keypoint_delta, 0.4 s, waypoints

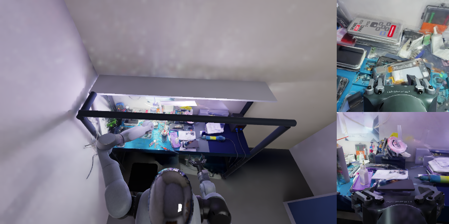R 254 1130 469, -10 29 95, 99 0 10, 102. L -179 1172 796, -10 78 62, 99 0 16, 52. Camera 1239, 2 77 64, 100 -2 0

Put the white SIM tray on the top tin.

L518509473500505497492504492
